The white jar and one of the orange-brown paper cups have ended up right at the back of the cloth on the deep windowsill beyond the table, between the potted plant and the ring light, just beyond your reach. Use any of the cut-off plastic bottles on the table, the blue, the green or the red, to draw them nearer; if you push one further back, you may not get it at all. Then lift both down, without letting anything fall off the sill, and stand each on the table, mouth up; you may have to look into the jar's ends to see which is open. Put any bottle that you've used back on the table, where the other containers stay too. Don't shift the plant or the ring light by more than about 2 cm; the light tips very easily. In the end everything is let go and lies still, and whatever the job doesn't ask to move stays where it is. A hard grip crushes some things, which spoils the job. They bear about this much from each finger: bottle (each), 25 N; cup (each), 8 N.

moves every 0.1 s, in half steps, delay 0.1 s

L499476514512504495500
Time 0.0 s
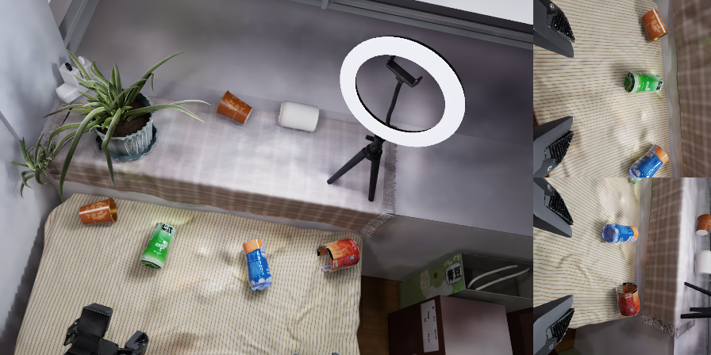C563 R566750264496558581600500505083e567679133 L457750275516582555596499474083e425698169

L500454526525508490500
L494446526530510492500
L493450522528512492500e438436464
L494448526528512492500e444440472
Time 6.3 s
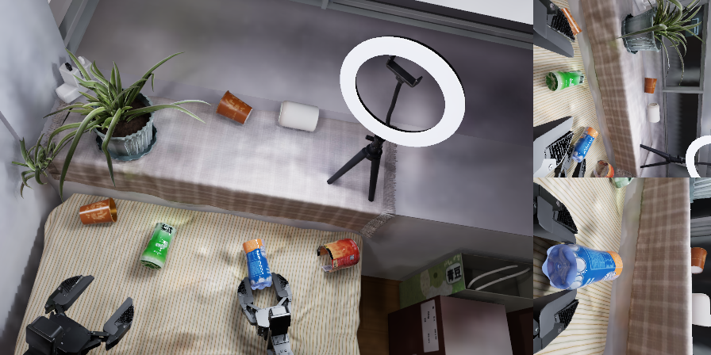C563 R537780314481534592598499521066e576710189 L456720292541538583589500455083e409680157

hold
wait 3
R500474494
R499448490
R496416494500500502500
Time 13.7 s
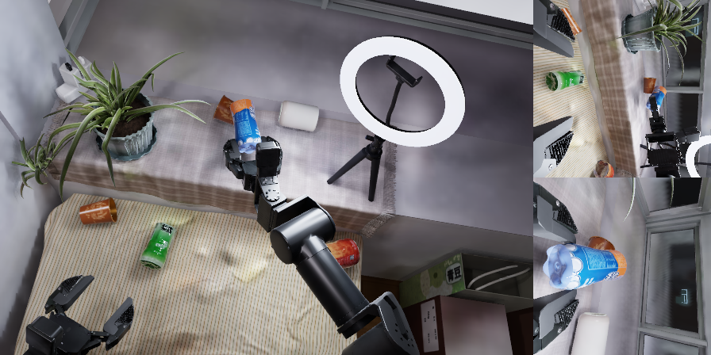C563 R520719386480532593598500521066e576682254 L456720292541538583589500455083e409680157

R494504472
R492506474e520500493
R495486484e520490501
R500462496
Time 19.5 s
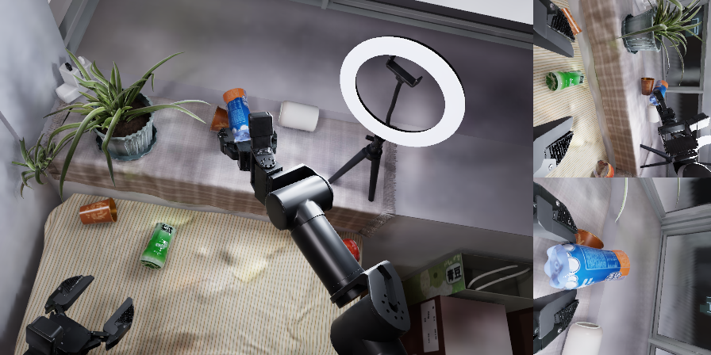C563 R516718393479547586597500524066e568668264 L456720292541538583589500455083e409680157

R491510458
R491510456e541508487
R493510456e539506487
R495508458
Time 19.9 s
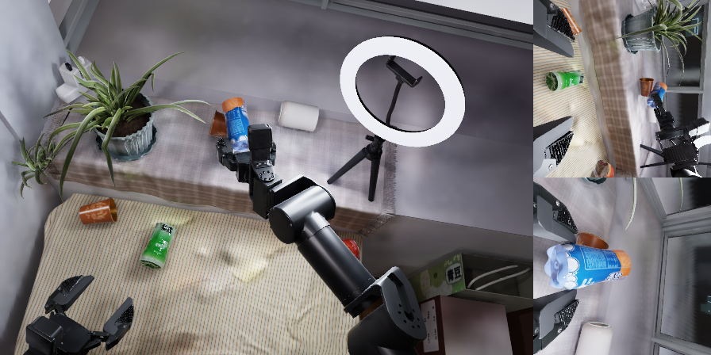C563 R516718386479547586597500524066e575671261 L456720292541538583589500455083e409680157

R493508458
R493508458
R495508458
R495510458
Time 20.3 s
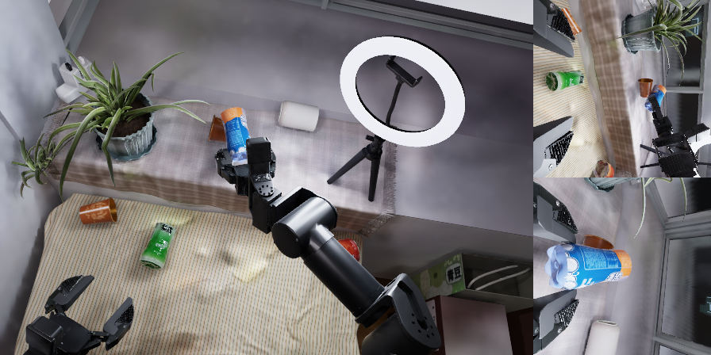C563 R516719378479547586597500524066e582673258 L456720292541538583589500455083e409680157

R497508458
R497508458
R498508462
R498506464
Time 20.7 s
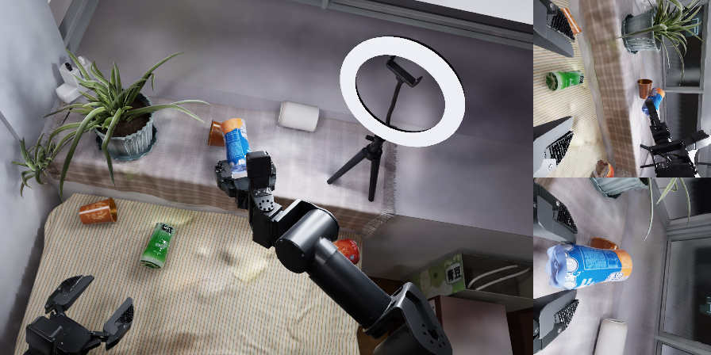C563 R516720370479547586597499524066e587675254 L456720292541538583589500455083e409680157

R498506468
R500506470
R499486482
R497464492
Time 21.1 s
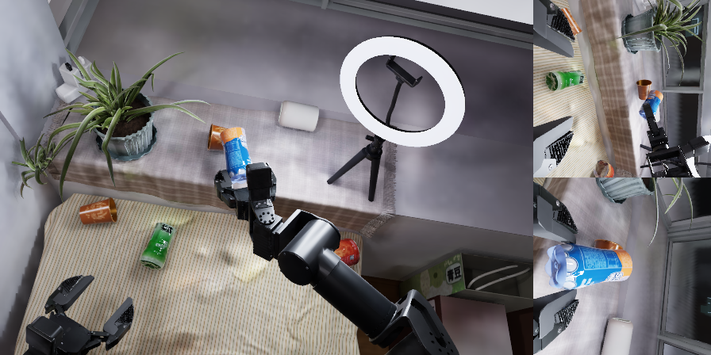C563 R516721364479547585597500524066e591676252 L456720292541538583589500455083e409680157

R496446500
R498444504
R498466502
R500486502
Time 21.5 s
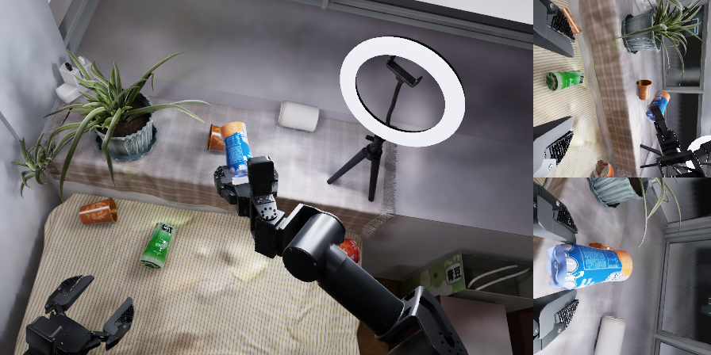C563 R516712364478547585597500525066e592674253 L456720292541538583589500455083e409680157

hold
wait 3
R487502519494512500500
R474502538488524499500
R463494548486528499500
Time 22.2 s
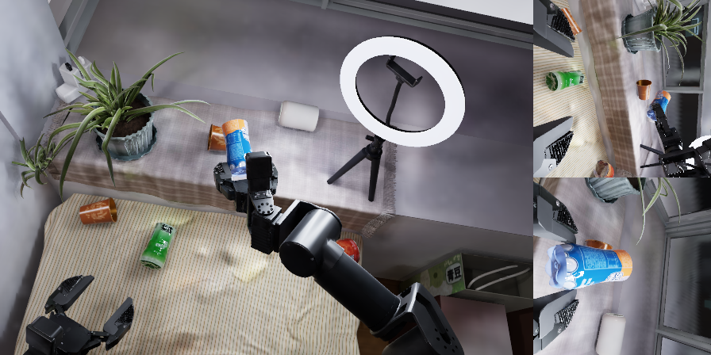C563 R515712366484550585598500519066e587673255 L456720292541538583589500455083e409680157

R471494552486530499500
R477502548486528499500
R479508543488524499500
R494524526494514498500
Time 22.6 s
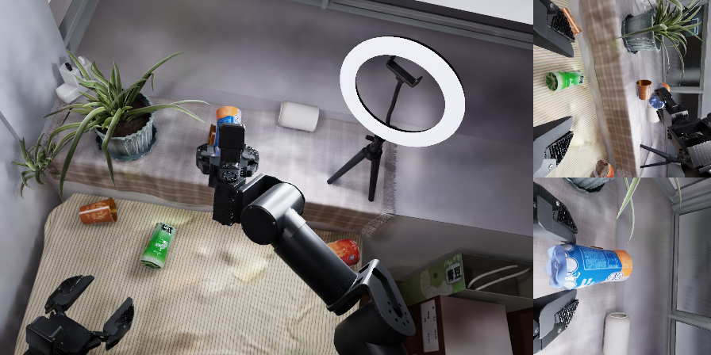C563 R508713375500559581600500500066e568670263 L456720292541538583589500455083e409680157

R503538510498506500500
R507532490e510504497
R500516476e522502499
R502504472
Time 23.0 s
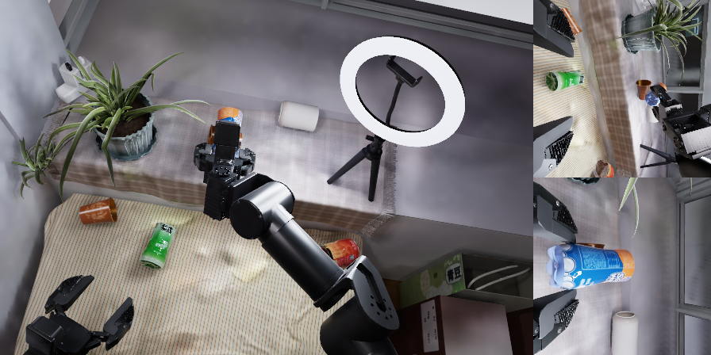C563 R508718376504560580600501495066e563669264 L456720292541538583589500455083e409680157

R502504468
R502506462
R502506462
R504504462
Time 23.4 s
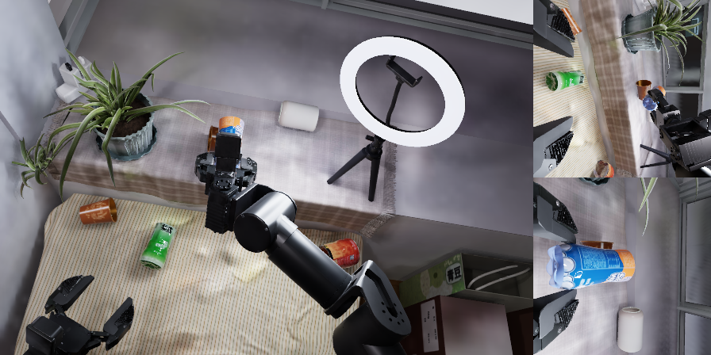C563 R509718370504560580600500495066e569671262 L456720292541538583589500455083e409680157

R504504462
R504504464
R504504464e530504492
R504502466e528500492
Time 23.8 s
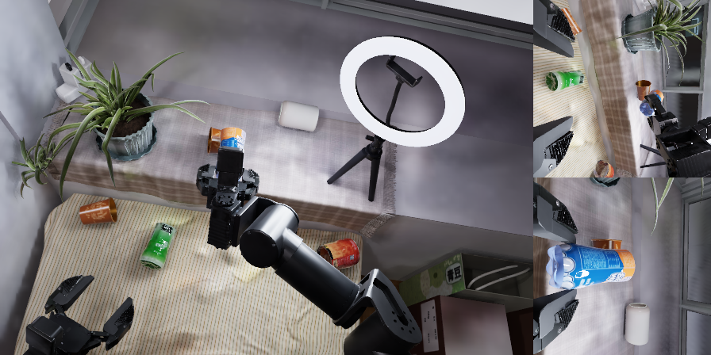C563 R511719362504560580600500495066e575674259 L456720292541538583589500455083e409680157

R506502470
R502502472
R504506472
R501486484
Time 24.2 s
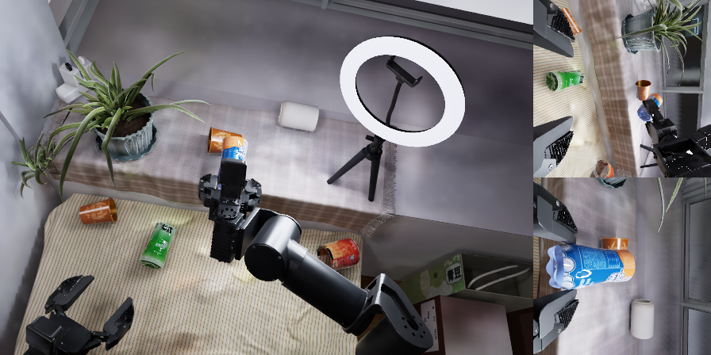C563 R512720356504560580600500495066e579675258 L456720292541538583589500455083e409680157

R500468494
R498454502
R500454504
R500472502
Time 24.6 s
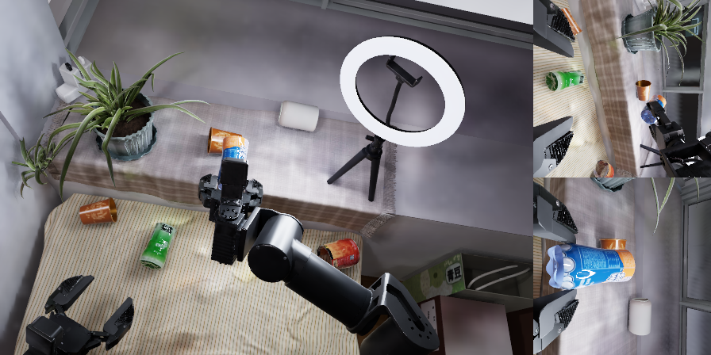C563 R512714355504560580600500495066e581674258 L456720292541538583589500455083e409680157

R500488502
hold
hold
R505496510e498498502
R512486535504502500500e494494506
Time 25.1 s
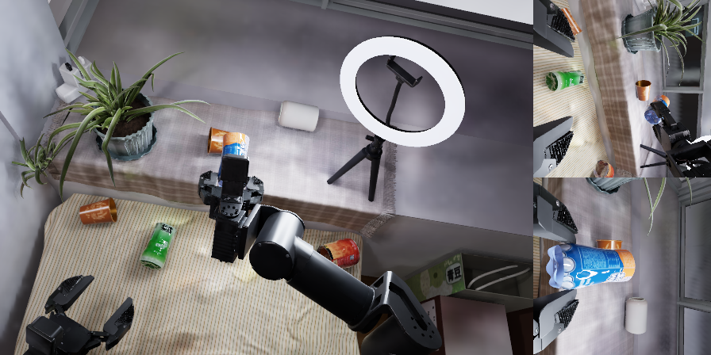C563 R512712355504560580600500495066e581673258 L456720292541538583589500455083e409680157

R527472570510502501500e489488511
R542460599514504501500e485482515
R566458616514508499500e479478517
R578460621512506499500e475474520
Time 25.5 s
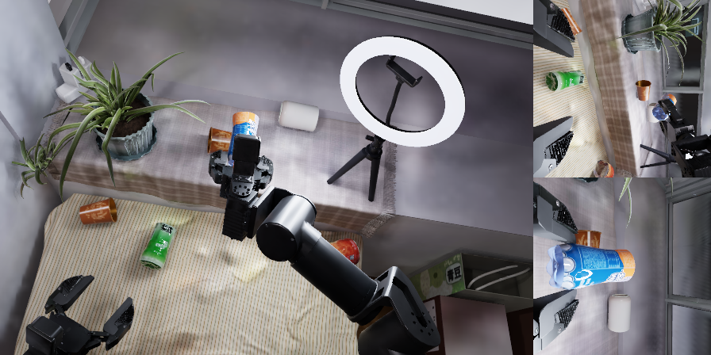C563 R518707370504554584600501494066e579670260 L456720292541538583589500455083e409680157

R592468614508506497500e475472520
R601480604504508498500e473470520
R600496586500506500500e473468518
R600514564494504500500e475470516
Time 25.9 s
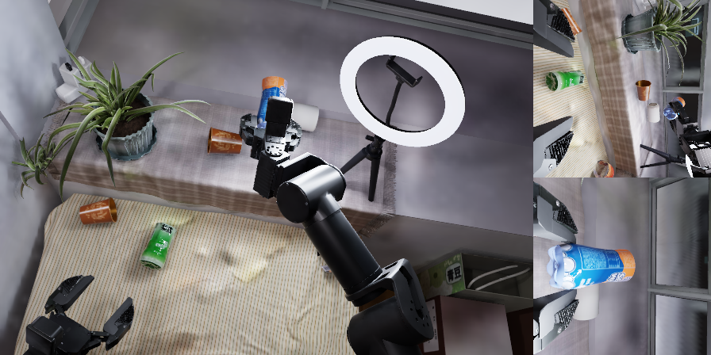C563 R536701392507549587600499492066e573665264 L456720292541538583589500455083e409680157

R593530542490504501500e475472514
R574538523486504503500e477472514
R557540510486502503500e479476511
R540530503490500503500e484482507
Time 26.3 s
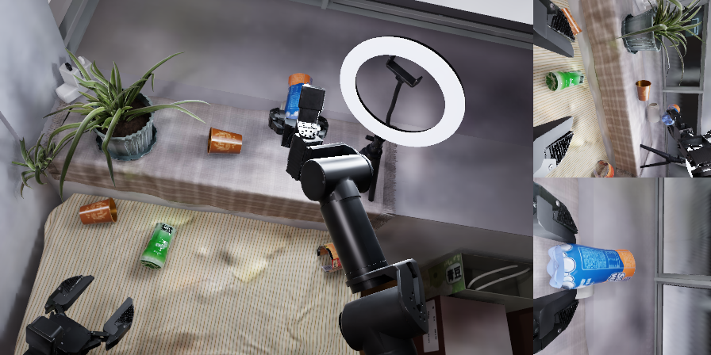C563 R552707400508555583600499491066e569659267 L456720292541538583589500455083e409680157

R524522498492500503500e492490505
R508508497e496496502
hold
R496498502
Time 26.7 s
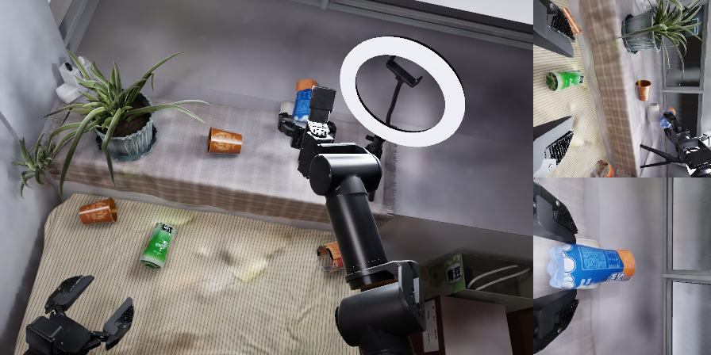C563 R557711400508559580600500491066e567657268 L456720292541538583589500455083e409680157

hold
hold
R498496500
hold
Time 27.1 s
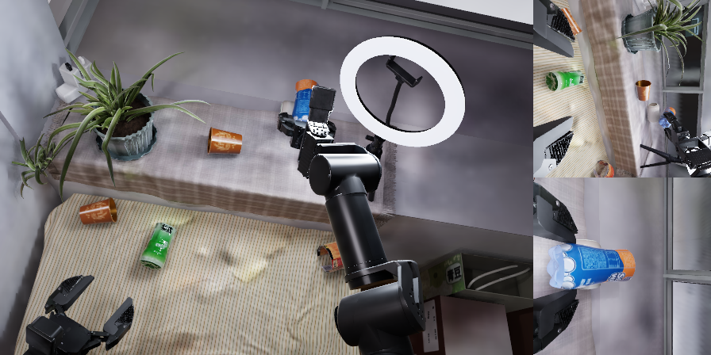C563 R557711400507559580600500491066e567657268 L456720292541538583589500455083e409680157

hold
R504506500
R502504500
hold
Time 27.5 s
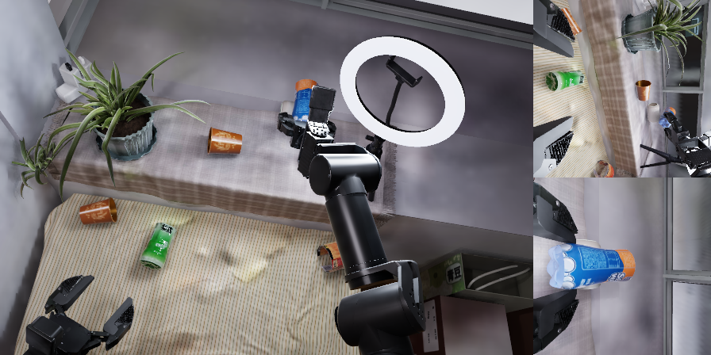C563 R557711400508559580600500491066e567657268 L456720292541538583589500455083e409680157

R496496500
hold
hold
R504504500
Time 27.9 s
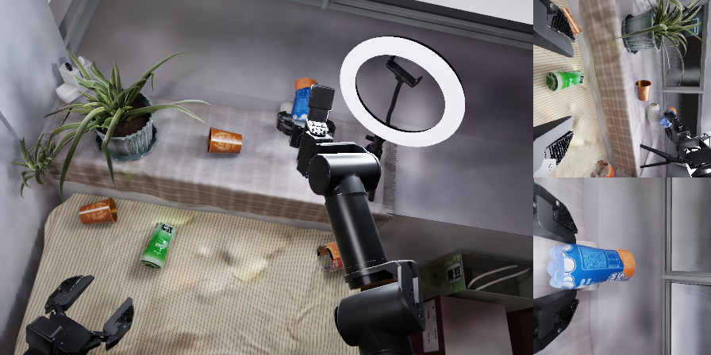C563 R556710400507559581600500491066e567657268 L456720292541538583589500455083e409680157

hold
hold
R496496502
R496496500
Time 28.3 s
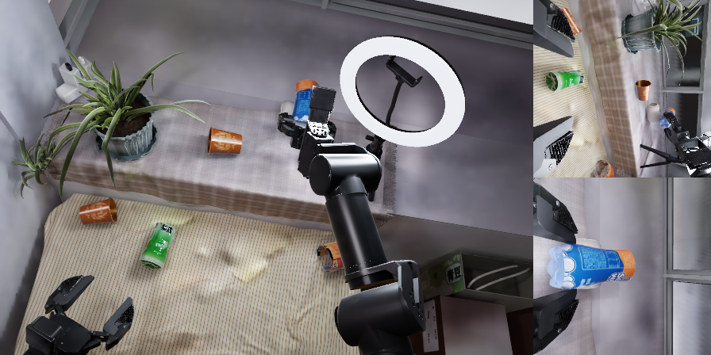C563 R557711400508559580600500491066e567657268 L456720292541538583589500455083e409680157

R496498500
hold
R504504500
hold
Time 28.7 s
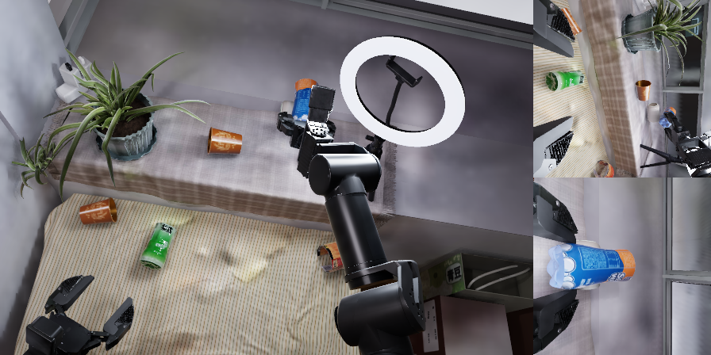C563 R557711400507559580600500491066e567657268 L456720292541538583589500455083e409680157

hold
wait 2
R500522500
R500546500
R498546472
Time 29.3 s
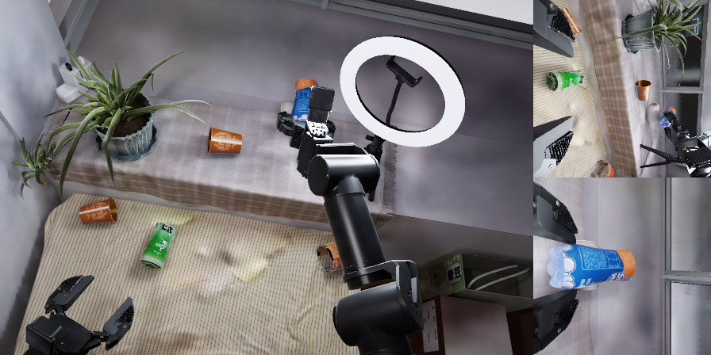C563 R556712401507558581600500491066e568658267 L456720292541538583589500455083e409680157

R499528448
R492514436
R482512435
R487512451
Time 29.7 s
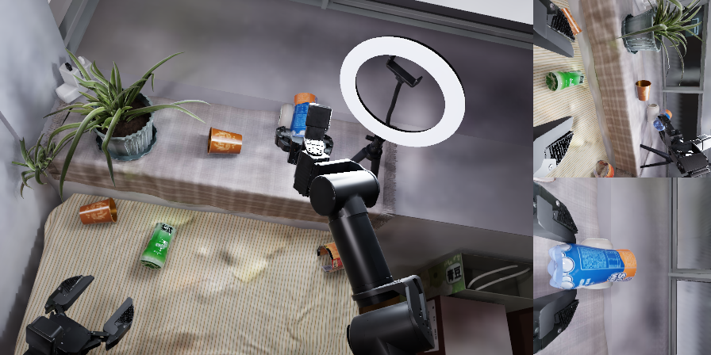C563 R556717391508559580599499490066e576669262 L456720292541538583589500455083e409680157

R492510462e537520478
R496506466e533514480
R501506478
R497478490
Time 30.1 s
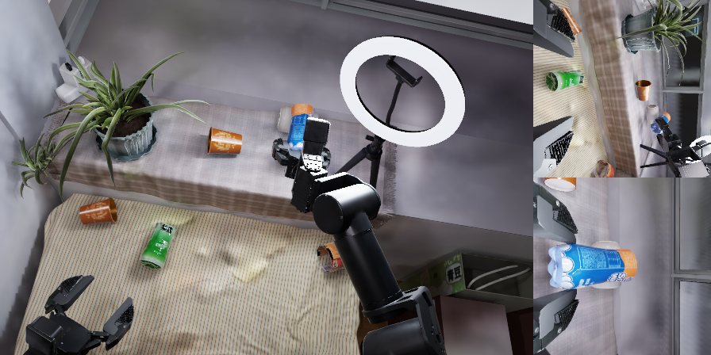C563 R554718384508559581600500491066e583673257 L456720292541538583589500455083e409680157

R502448498
R504452504
R502482504
R504504498
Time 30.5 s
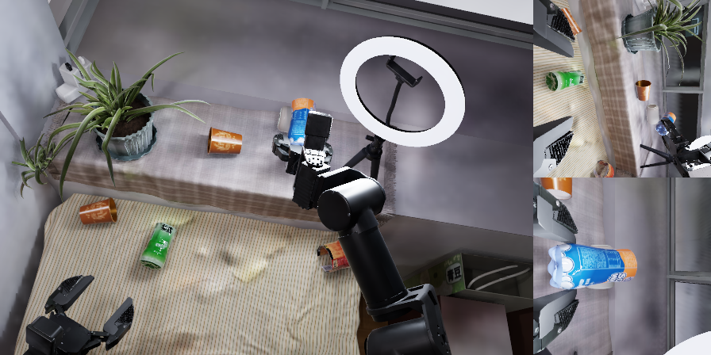C563 R554711384507559581600500491066e584672258 L456720292541538583589500455083e409680157

R504504498
R504504498
R504504498
R504504498
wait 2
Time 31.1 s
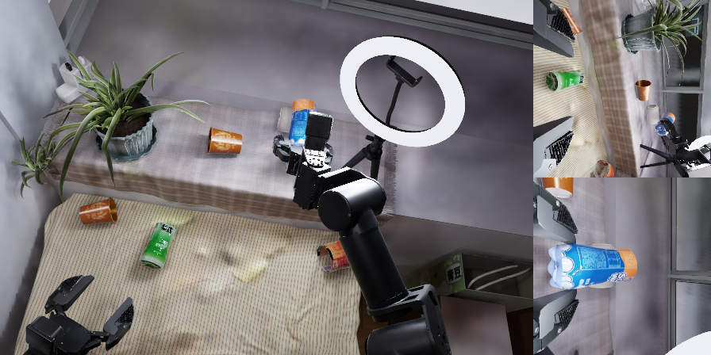C563 R554712383507559580600500491066e584672258 L456720292541538583589500455083e409680157

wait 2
R512500527497492492500
R522500557495482484500
R523492549497488486500
R525496546495488486500
